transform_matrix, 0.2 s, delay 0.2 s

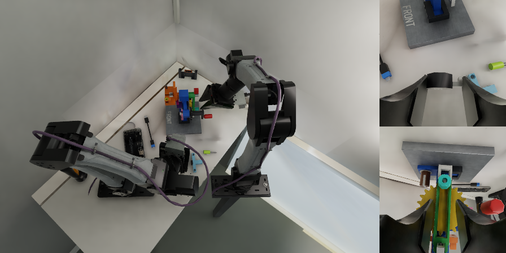R 294 -80 103, 1 45 -89, -100 -8 -5, 32. L 114 19 65, 90 -24 -38, -25 -97 0, 48. Camera -192 -8 837, 47 -2 -88, -2 -100 1
right matrix: 0.088 -0.996 0.007 0.294 -0.891 -0.076 0.447 -0.080 -0.445 -0.046 -0.895 0.103; gripper: 0.032
left matrix: 0.364 -0.254 0.896 0.114 -0.092 -0.967 -0.237 0.019 0.927 0.004 -0.376 0.065; gripper: 0.048

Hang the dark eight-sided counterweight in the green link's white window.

right matrix: 0.089 -0.996 0.007 0.294 -0.892 -0.076 0.447 -0.080 -0.444 -0.046 -0.895 0.103; gripper: 0.033
left matrix: 0.336 -0.390 0.857 0.114 -0.337 -0.900 -0.277 0.020 0.879 -0.196 -0.434 0.070; gripper: 0.034
